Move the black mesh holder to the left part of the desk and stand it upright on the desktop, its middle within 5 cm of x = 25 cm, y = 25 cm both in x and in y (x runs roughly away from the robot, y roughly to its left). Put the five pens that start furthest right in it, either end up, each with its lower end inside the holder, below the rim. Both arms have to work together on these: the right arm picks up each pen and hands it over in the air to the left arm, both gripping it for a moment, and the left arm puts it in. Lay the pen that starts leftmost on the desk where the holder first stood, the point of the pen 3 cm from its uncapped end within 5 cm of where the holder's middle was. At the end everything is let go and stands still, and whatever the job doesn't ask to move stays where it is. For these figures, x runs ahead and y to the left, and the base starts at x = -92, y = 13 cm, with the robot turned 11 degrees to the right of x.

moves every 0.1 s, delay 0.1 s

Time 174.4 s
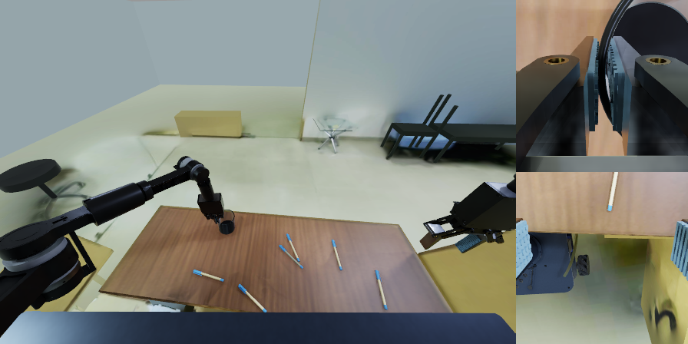C539 R618614308498600502600503491076 L447683379498598517600500510005 E500539

R508560512499504500493 L446498498
R508559511499504499494 L447500498
R507559511498504499489 L446500498
R507559512498504499494 L446500497
R507560512499504500491 L447500497
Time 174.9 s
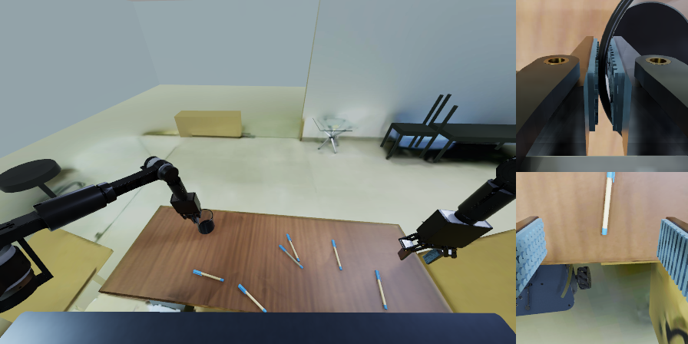C539 R622645315499600501599501484062 L420682378498598517599500510005 E500539

R507560511499504500495 L447500497
R508559511499504499491 L454505498
R507559512499503499494 L460510498
R506556511499503500491 L474511498
R505553510498503500495 L485509499
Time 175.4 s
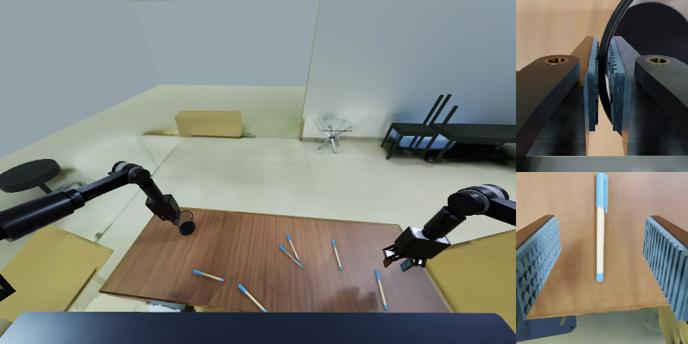C539 R626675323500600501597500477049 L397684377498598518599500511005 E500539

R503538507499502499494 L494505500
R501525504 L498501500
R501512502
R500504500
hold
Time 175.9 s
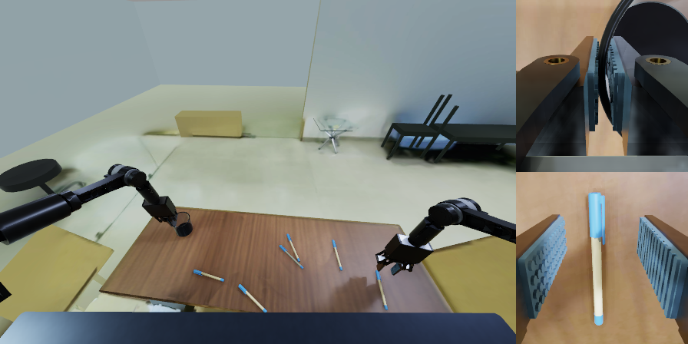C539 R628689325501600500597499474043 L394686377498598518599500511005 E500539

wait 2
R497505491 L500502500
R494510482 L501504500
R492519473499500500493 L501508500
R490526468499499500493 L500510500
R494526479500499500487 L500509499
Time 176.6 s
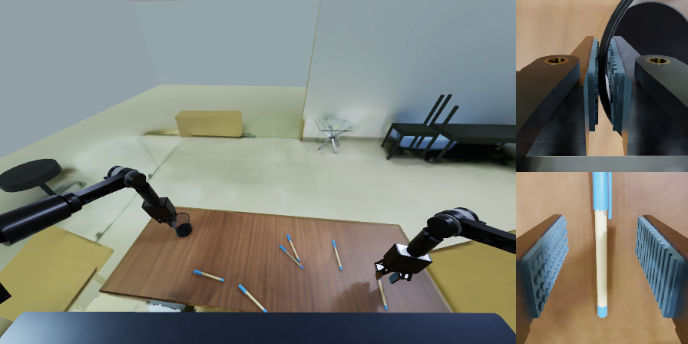C539 R624695317500600500597499475038 L394688377498598518599500512005 E500539

R498523491500500500493 L501506500
R500516497500500500488 L501502500499501500521
R499510499500500500494 L500500500500501500521
R500504500500500500483 L500500500500500500518
R500500500500500500488 L500500500500500500506
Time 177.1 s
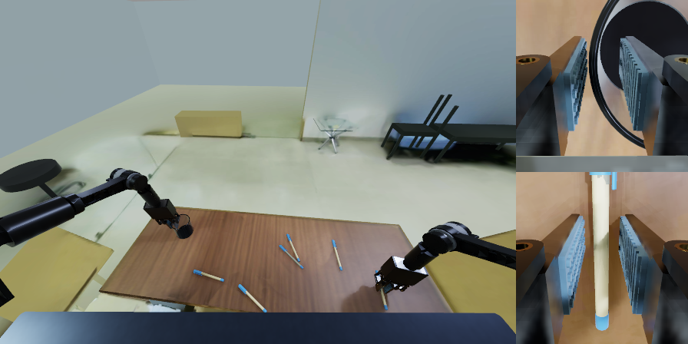C539 R624704313501600500597499475018 L394690377498598517599500510022 E500539

R500499500500499500493
R500498499
hold
hold
hold
